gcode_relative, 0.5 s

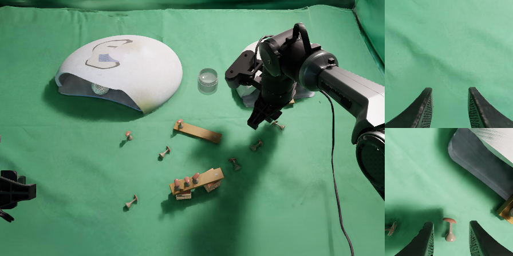R 406 -187 51, 11 -12 -99, 75 -64 17, 29. L 208 282 153, 50 0 -86, -2 -100 0, 30. Camera -1 -13 681, 50 0 -86, -1 -100 0

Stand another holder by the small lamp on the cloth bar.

T1 G91 G1 X0.3 Y-3.1 Z-0.8 A-0.1 B1.1 C0.1 S29.7
T2 G91 G1 X0.0 Y0.0 Z0.0 A0.0 B0.0 C0.0 S29.8
